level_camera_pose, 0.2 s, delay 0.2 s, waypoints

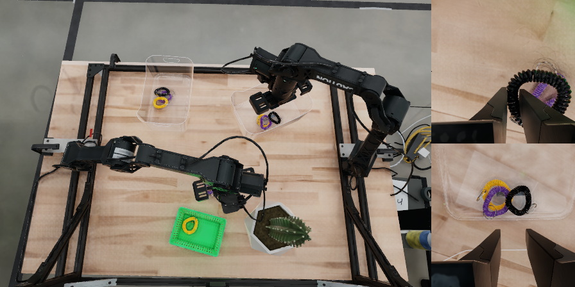R 208 838 385, 2 100 -2, 90 -1 44, 20. L 46 911 127, 8 100 -1, -97 8 -23, 9. Camera 981, 1 96 29, 100 -1 0
R552710346502600498590499544020 L511728282508600499403508477009

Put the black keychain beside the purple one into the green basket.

R552710346503600498590498543020 L506723268509600497401509490000
